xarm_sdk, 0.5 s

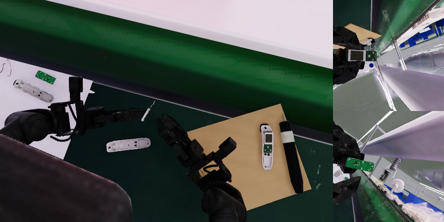R 288 -12 157, 40 90 16, 50 -7 -86, 46. L 278 44 160, 49 -87 2, -30 -15 94, 26. Camera 175 -85 945, 18 8 -98, 42 -91 0
right.set_servo_cartesian([288.3, -12.2, 156.9, -79.4, -28.8, -29.0])
right.set_gripper_position(414)
left.set_servo_cartesian([277.8, 44.0, 159.5, 88.8, -19.5, 29.5])
left.set_gripper_position(237)

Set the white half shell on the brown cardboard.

right.set_servo_cartesian([263.2, -5.1, 121.3, -96.4, -56.8, 7.8])
right.set_gripper_position(422)
left.set_servo_cartesian([227.2, 70.5, 142.8, 124.1, -35.8, -3.1])
left.set_gripper_position(0)
